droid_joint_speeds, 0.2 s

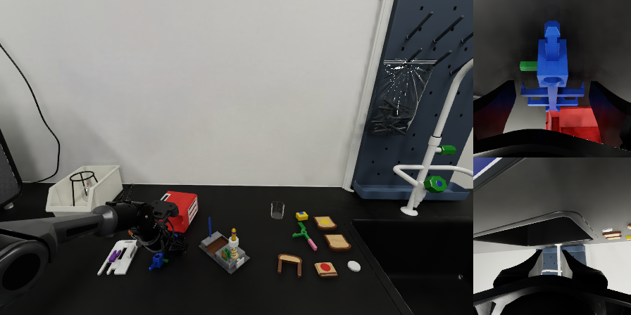R joints -27 22 -7 -6 25 7, 160 -405 102, 74 -43 -53, 51 86 3, 25. L joints -12 126 -90 -2 33 4, 511 191 21, 51 -15 -85, 28 96 0, 80. Camera -1 -16 531, 92 0 -39, 0 -100 0

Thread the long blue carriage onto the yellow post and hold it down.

[0.00, 0.00, 0.00, 0.00, 0.00, 0.00, 0.71, 0.00, 0.00, -0.01, 0.01, 0.01, 0.00, 0.10]
